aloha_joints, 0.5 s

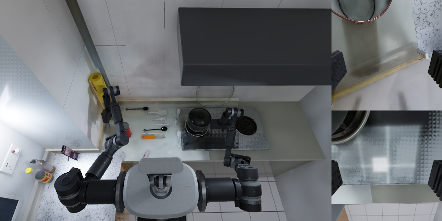R joints -68 74 101 -108 13 132 -6, 482 -437 146, 0 0 -100, -3 -100 0, 80. L joints 23 107 52 50 -129 122 126, 535 377 197, -30 4 -95, -91 27 30, 80. Camera -130 -2 1444, 52 -3 -85, -2 -100 2
[0.401, 1.864, 0.912, 0.877, -2.251, 2.124, 2.191, 1.00, -1.189, 1.300, 1.761, -1.883, 0.227, 2.295, -0.105, 1.00]

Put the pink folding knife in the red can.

[0.194, 1.871, 0.842, 0.334, -2.166, 2.113, 2.189, 1.00, -1.195, 1.302, 1.761, -1.887, 0.227, 2.294, -0.104, 1.00]
